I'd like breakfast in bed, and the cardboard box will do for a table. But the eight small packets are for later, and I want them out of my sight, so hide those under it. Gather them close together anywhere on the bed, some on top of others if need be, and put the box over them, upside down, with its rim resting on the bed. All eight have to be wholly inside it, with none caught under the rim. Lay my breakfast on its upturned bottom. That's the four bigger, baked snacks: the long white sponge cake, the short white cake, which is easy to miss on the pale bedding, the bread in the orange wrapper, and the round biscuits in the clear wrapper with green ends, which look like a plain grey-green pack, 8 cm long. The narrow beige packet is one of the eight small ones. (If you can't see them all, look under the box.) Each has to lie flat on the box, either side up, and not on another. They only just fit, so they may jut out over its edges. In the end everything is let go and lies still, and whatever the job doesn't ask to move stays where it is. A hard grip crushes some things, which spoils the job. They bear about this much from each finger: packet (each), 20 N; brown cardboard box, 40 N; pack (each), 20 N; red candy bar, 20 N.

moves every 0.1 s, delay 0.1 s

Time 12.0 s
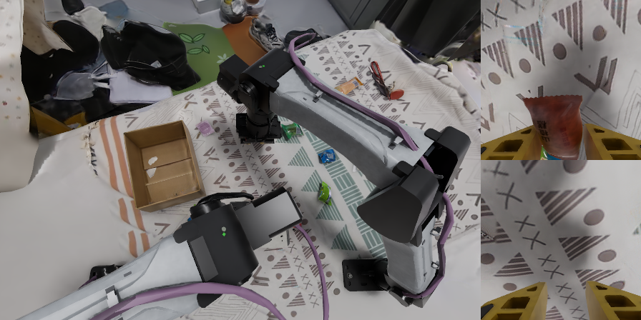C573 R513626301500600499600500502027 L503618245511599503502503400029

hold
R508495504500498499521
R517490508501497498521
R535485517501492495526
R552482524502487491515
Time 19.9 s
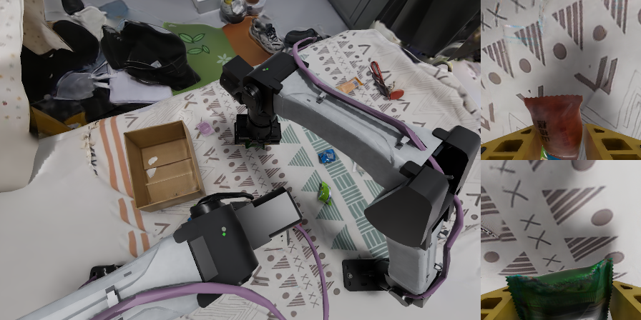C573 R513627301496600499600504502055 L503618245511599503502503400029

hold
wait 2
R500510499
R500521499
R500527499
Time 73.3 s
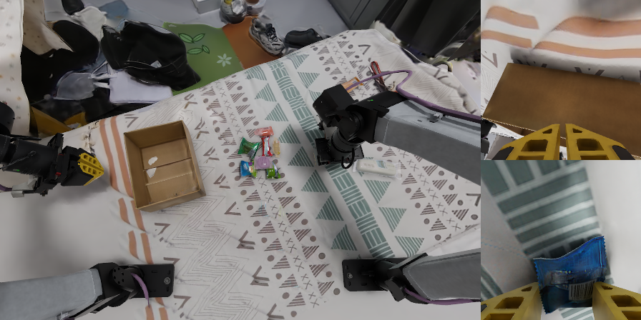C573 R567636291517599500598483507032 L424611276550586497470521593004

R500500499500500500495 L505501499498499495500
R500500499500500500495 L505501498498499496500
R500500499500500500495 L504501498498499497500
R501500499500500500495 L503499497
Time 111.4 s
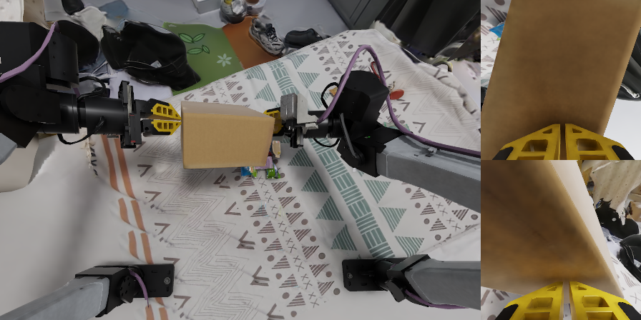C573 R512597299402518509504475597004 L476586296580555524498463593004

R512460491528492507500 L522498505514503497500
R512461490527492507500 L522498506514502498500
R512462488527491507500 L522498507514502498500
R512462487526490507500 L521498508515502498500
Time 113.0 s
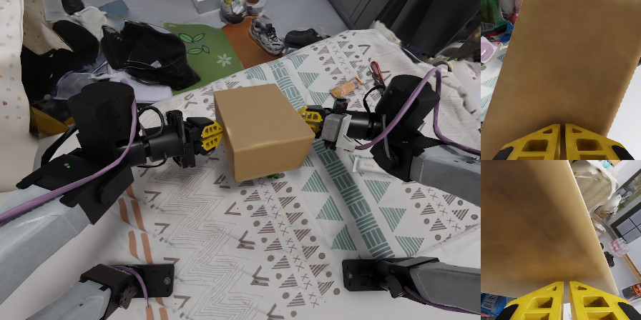C573 R532597303403515520504430571004 L495592294582541541500429570004

R505483478522486505500 L516498512520500498500
R503486479521486504500 L514499513520500498500
R502490479520486504500 L513500513520500498500
R500495479518486503500 L513500512520501498500
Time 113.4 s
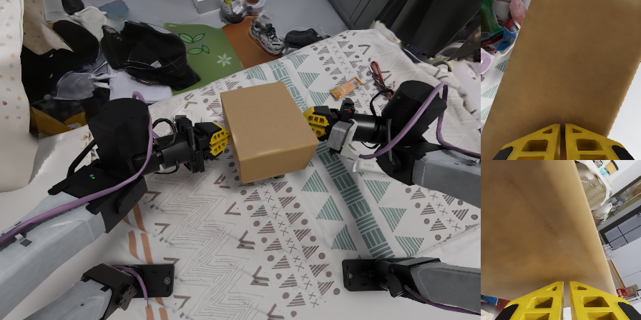C573 R535597303403512522503420560004 L497597294581538545500424565004

R499501480516486503500 L512497512522502497500
R498505481514487503500 L512493512523502496500
R498508481513488502500 L511488512525502496500
R499509482512489502500 L511484512526502495500
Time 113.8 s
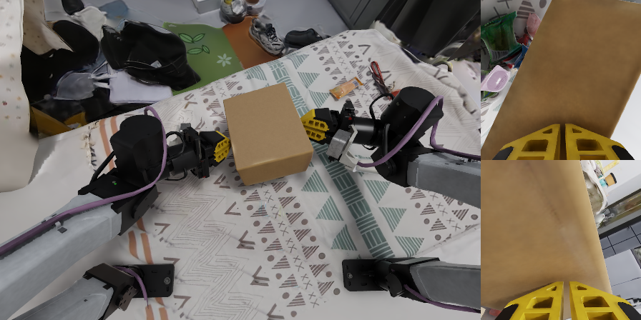C573 R535600301402510519502413550004 L498607293580539546502422562004

R499509483511490502500 L511481513526503495500
R499508484509491502500 L511479514525503494500
R499508485507491501500 L510476514524503494500
R499503486506491501500 L510471513523502494500
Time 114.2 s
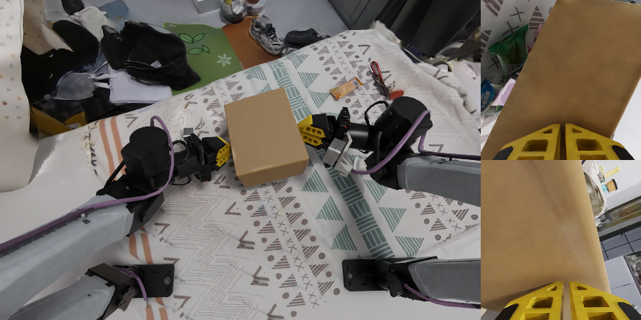C573 R535603301402508519501410543004 L498612293580536548503418557004

R499500486504491501500 L510467513522502494500
R499500487502492501500 L509466513520502494500
R500501487500492501500 L509467513519503494500
R501502488499492501500 L507469514518503494500
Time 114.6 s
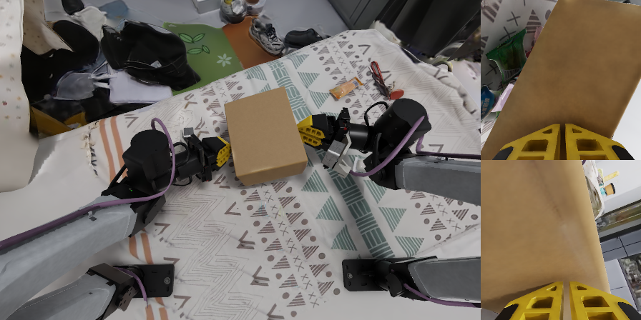C573 R535603301402507519501408539004 L498611293580534550502416554004

R502503488499492501500 L505471515518503495500
R501503488498492500500 L505470514517503495500
R501502488498492500500 L505470513517503495500
R501502489498493500500 L506469513517503494500
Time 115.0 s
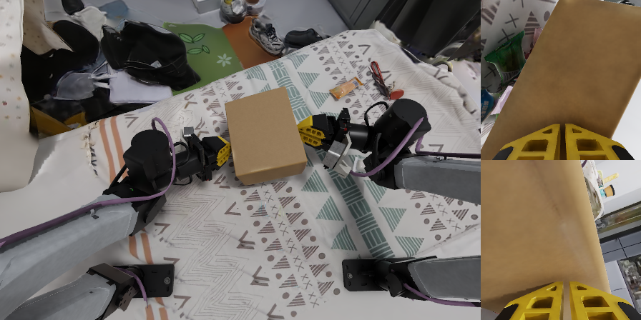C573 R535603300402507518501408538004 L498612294580534550502416554004

R501501489498493501500 L506469513517503494500
R501500490498493501500 L506469512517503494500
R501500490498493501500 L506469512516503495500
R501501490498493501500 L506470512516503495500
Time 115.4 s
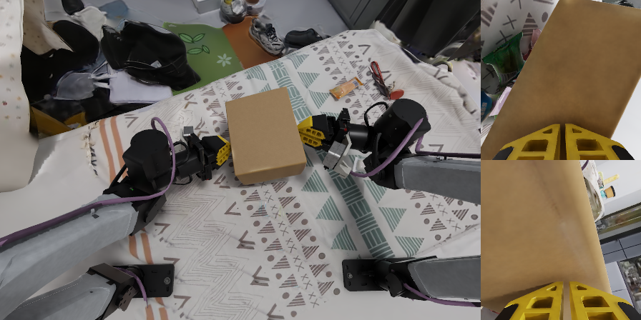C573 R535603300402506517501407538004 L498612294580533550502415553004

R501501490498493500500 L506470511516503495500
R501501490498494500500 L506470511516503495500
R501501490498494500500 L506470511516503495500
R501500491498494501500 L506470511516503495500
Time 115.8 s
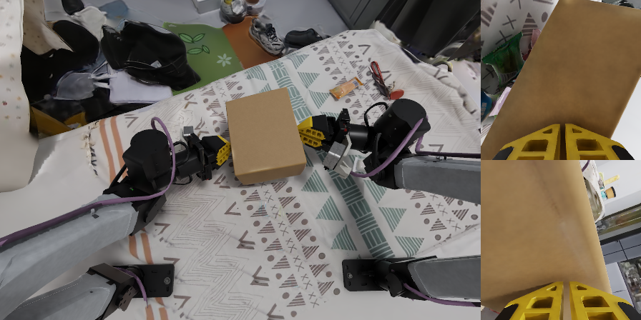C573 R535604300402507517500407538004 L498612294580533550502415553004

R501500491498494501500 L506470511516503495500
R501500491498494501500 L506470511516503495500
R501500491498494501500 L506470511516503495500
R501501491497494500500 L506470511516503495500
R501501491497494500500 L506470511516503495500
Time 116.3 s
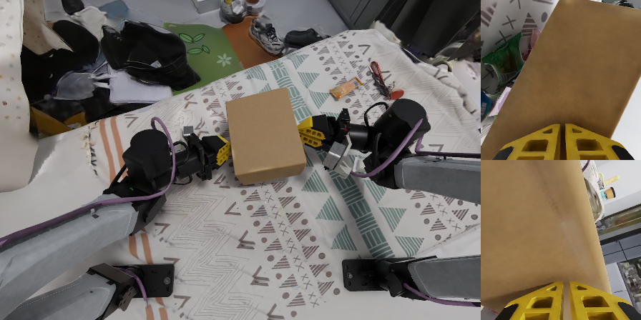C573 R535603300402506517500407538004 L498612294580533550502415553004

R500500500500500500500 L500500500500500500500
R500500500
hold
L501492505504500499500
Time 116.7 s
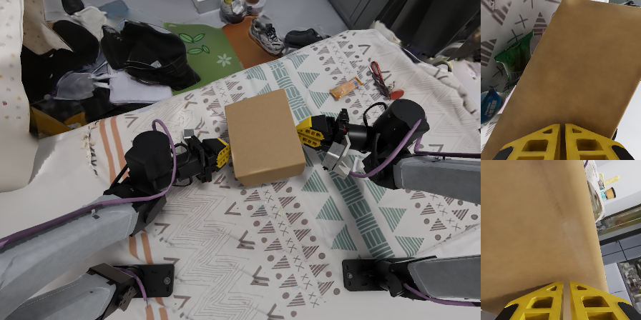C573 R534604300402506517500407537004 L498615292579538548504418558004

R503501500 L500486509507499498500
R504501500 L501486509507499498500
R504501500 L500486509507499498500
R503501500 L500486508507499498500
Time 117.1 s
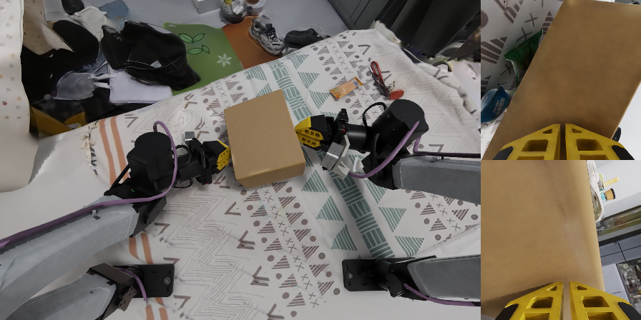C573 R534603300402506517500407536004 L498615292579537548504418558004

R503501500 L500487508507500498500
R502501499 L500489507505500498500
R501501498 L500492505504500499500
R501501498 L501496503
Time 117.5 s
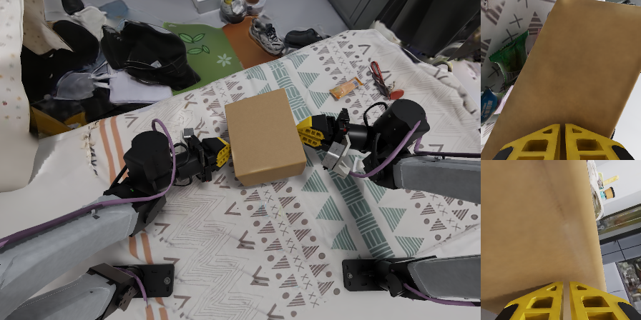C573 R535603300402506518501407537004 L498612294580533550502415553004

R500501498
R500501498
hold
hold
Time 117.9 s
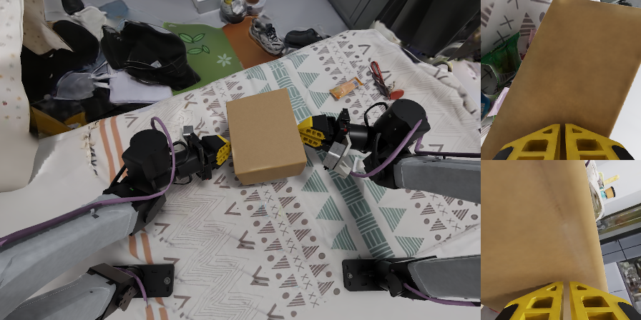C573 R535604300402507517500407538004 L498611294580533551502415552004

hold
L500502499
R498500497 L503498498
R496501495 L505495498
R496501495 L505494498
R495500496501500499500 L506493498
R495500497503501498500 L506494498501502500500
R496501497504501497500 L505497498501503501500
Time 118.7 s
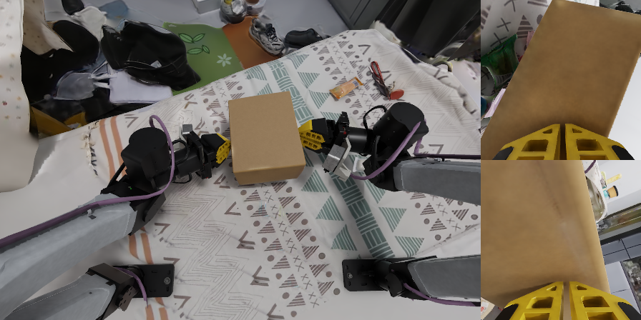C573 R535606299402508517500409541004 L497610295579533552502415552004

R496502496506502496500 L505498497502504501500
R495500496508502495500 L505499497503505502500
R495499497510502495500 L504501497503505502500
R495499497511502495500 L503503497502505502500
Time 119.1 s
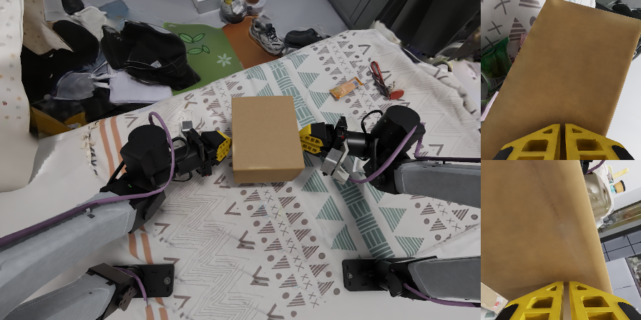C573 R536609297402512519497409541004 L498608297579532552504413548004

R495499498510501495500 L503505496501506502500
R495499498510502495500 L504507495500506502500
R495496500510502496500 L504508494499506502500
R496495500510501496500 L504510493498505502500
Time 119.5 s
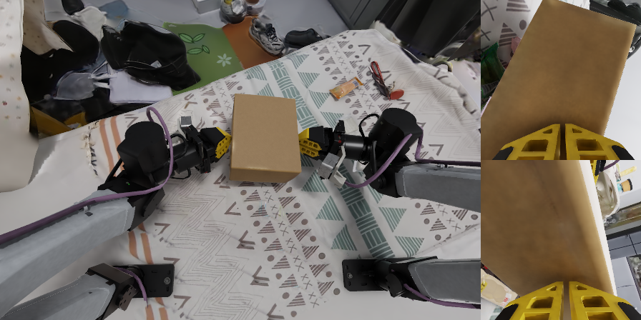C573 R536611296403515520494408539004 L497607298579530553506410544004

R496492502509501498500 L503513492496505501500
R497490503509501498500 L503514492496504501500
R497489504509501499500 L503514492495504501500
R496488504509500499500 L502513493495503501500
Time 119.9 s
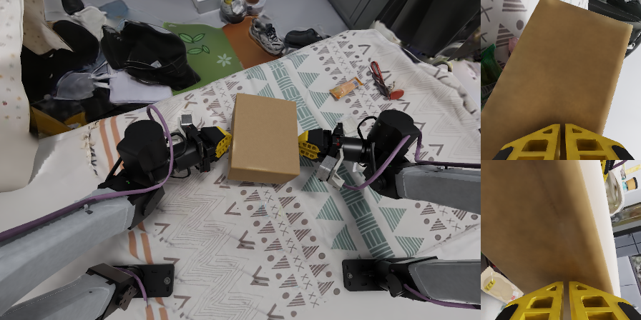C573 R536613296404517520492408539004 L498607298580530552507410543004

R496486504509500500500 L502511493496503501500
R496486504509500500500 L502511493496503501500
R496487504509500500500 L502510493496502501500
R496489503507500500500 L502508493496502501500
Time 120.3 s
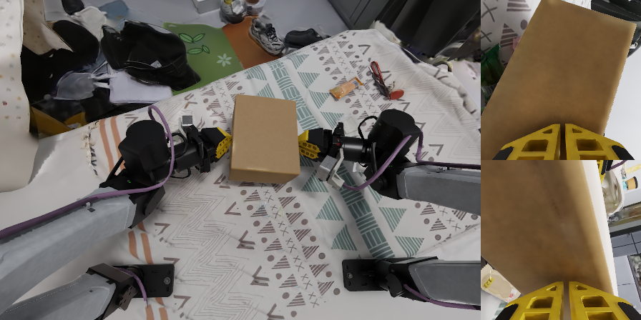C573 R536612296404517522491407536004 L498608298580531551507410544004

R496492502505499501500 L502506494497502500500
R496494502504499501500 L502506494497502500500
R496494501504499501500 L502505494497502500500
R496495501503498501500 L502505494497502500500
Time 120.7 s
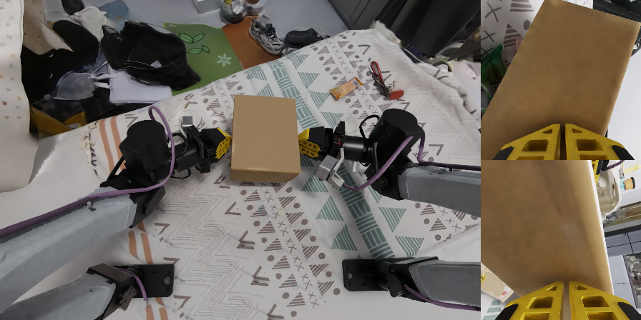C573 R536611297404517523491406534004 L498609298580532551508411544004

R496495500503498501500 L502504494
R496495500502498501500 L502505494498502500500
R496495500503498501500 L502504494498502500500
R496495500503498501500 L502504494498502500500
R496495500502498501500 L502504494498502500500
R496495500502498501500 L502504494498502500500
R496495500503498501500 L502504494498502500500
R496495500502498501500 L502504494
R496495500502498501500 L502504494498502500500
R496497501503498501500 L502507494
R496498501504498501500 L502510493499502500500
R497500502505498501500 L502514493500502500500
R497503502506498501500 L502516492502502500500
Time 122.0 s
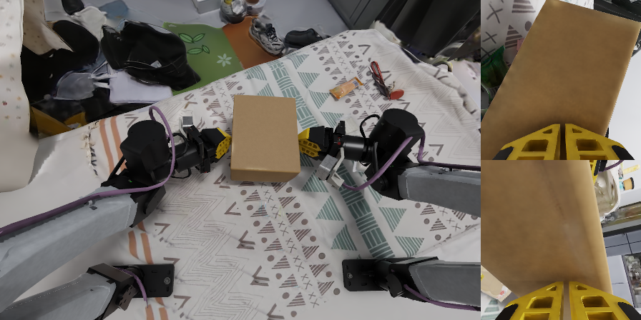C573 R536610297404516523492406532004 L497610298580532551508411544004

R497507502505498501500 L503516492502502500500
R497511501503498500500 L503512493503502500500
R498512500 L503506495504501499500
R499512499 L503503496504501499500
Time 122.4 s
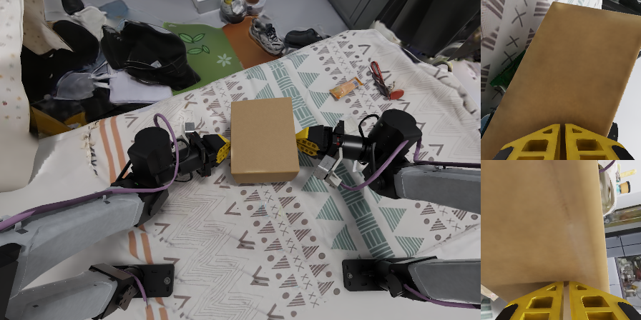C573 R535611298404515524492404527004 L497616297580533550509411545004

R499511499 L503501496504501499500
R499510498 L503499496503501500500
R499509498 L503497496503501500500
R499508498 L503497496503501500500
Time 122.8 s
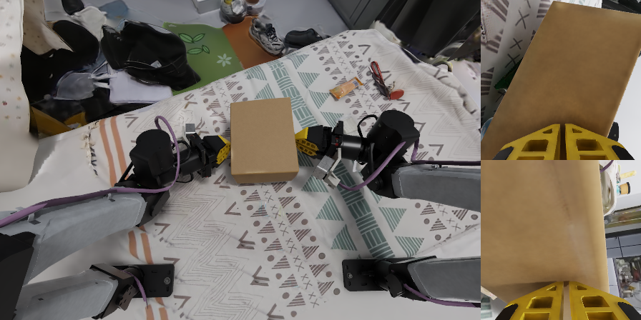C573 R535612298404514524492404525004 L497617297580532550509411544004

R499509497 L503497496
R499509497 L503497496
R499508497 L503497497
R499506497 L503495498503501499500
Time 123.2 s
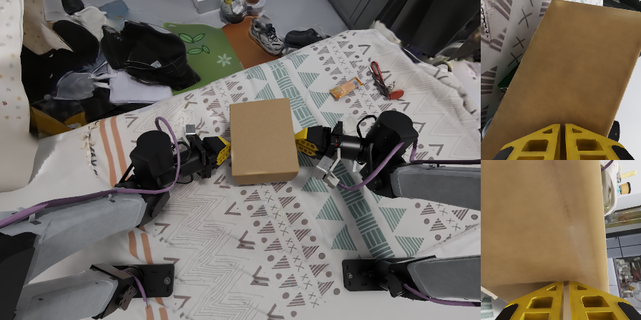C573 R535613298404515524492404526004 L497618296580533549509411545004

R499504497 L503494499503500499500
R499504497 L503494500503500499500
R499504497 L503494500503500499500
R499504497 L503495500
